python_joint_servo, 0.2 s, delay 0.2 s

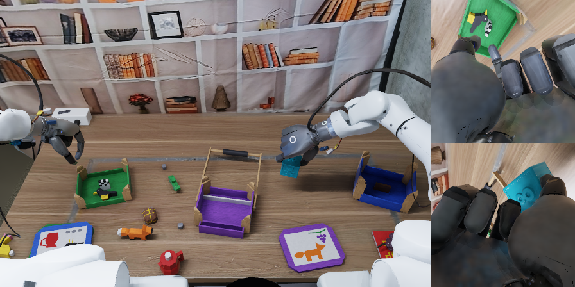R joints 5 -54 -61 -76 -88 59 -18, 608 -214 142, 47 -17 -87, -33 -95 0, 44, tips -64 -137 233, -63 -194 232, -28 -136 138, -7 -141 132, 7 -152 120. L joints 12 67 36 -65 18 -37 -42, 586 443 198, -18 0 -98, 98 1 -18, 16, tips -61 154 218, -61 178 218, -32 148 126, -15 158 120, 5 162 111. Camera -182 47 963, 73 -2 -68, -4 -100 -1
right.servo_j([0.092, -0.937, -1.069, -1.320, -1.529, 1.030, -0.313])
right.gripper.move(0.044)
right.move_thumb(-0.064, -0.137, 0.233)
right.move_index(-0.063, -0.194, 0.232)
right.move_middle(-0.028, -0.136, 0.138)
right.move_ring(-0.007, -0.141, 0.132)
right.move_little(0.007, -0.152, 0.120)
left.servo_j([0.202, 1.169, 0.628, -1.133, 0.320, -0.651, -0.734])
left.gripper.move(0.016)
left.move_thumb(-0.061, 0.154, 0.218)
left.move_index(-0.061, 0.178, 0.218)
left.move_middle(-0.032, 0.148, 0.126)
left.move_ring(-0.015, 0.158, 0.120)
left.move_little(0.005, 0.162, 0.111)

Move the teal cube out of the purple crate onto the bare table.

right.servo_j([0.114, -0.914, -1.108, -1.157, -1.634, 0.983, -0.449])
right.gripper.move(0.028)
left.gripper.move(0.018)
left.move_thumb(-0.060, 0.155, 0.218)
